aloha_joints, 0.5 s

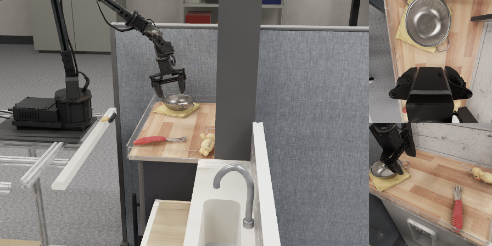R joints 20 -8 43 -3 40 -70, 253 80 87, 23 0 -97, 97 2 23, 52. Camera 410 -1089 463, -10 92 -37, 99 10 0
[0.347, -0.135, 0.748, -0.061, 0.700, -1.215, 0.99]

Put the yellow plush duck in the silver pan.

[0.100, -0.033, 0.623, 0.026, 0.788, -1.468, 1.00]
